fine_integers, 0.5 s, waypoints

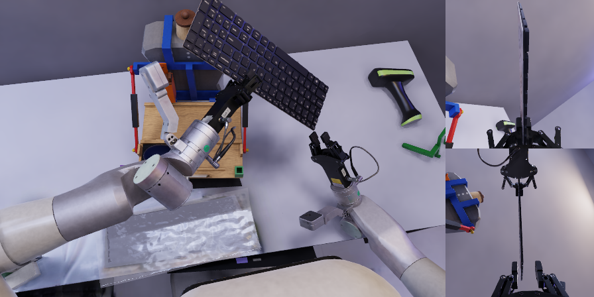R 356 -248 222, 67 37 64, -50 -42 76, 25. L 459 -97 363, 67 -74 3, -49 -42 76, 4. Camera 124 29 848, 38 -9 -92, -22 -98 0
35580,-24758,22228,5952,8763,20296,2523,45869,-9736,36341,16559,327,11250,425

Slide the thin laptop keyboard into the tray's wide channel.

38829,-23055,24472,6087,8860,20198,2646,45855,-9768,36439,16545,313,11253,0
